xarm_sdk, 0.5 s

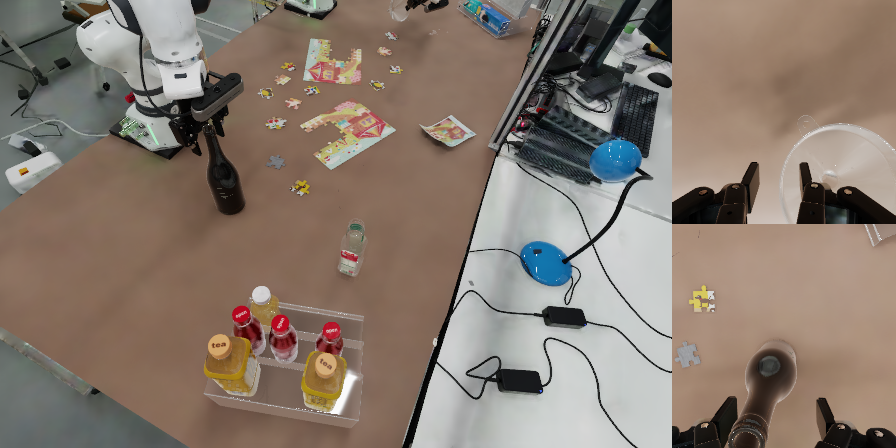R 341 -691 274, 0 1 -100, -9 -100 -1, 70. L 410 691 55, -53 31 -79, -48 -88 -2, 38. Camera 851 -1140 873, -20 53 -82, 90 44 6
right.set_servo_cartesian([340.7, -690.6, 273.8, -179.3, 0.0, -5.4])
right.set_gripper_position(670)
left.set_servo_cartesian([409.9, 691.2, 55.1, -178.5, 38.1, -27.7])
left.set_gripper_position(359)

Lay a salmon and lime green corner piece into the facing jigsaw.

right.set_servo_cartesian([347.5, -620.3, 337.0, -179.4, -0.2, 11.4])
right.set_gripper_position(737)
left.set_servo_cartesian([438.2, 609.8, 110.4, -180.6, 35.1, -30.5])
left.set_gripper_position(2)
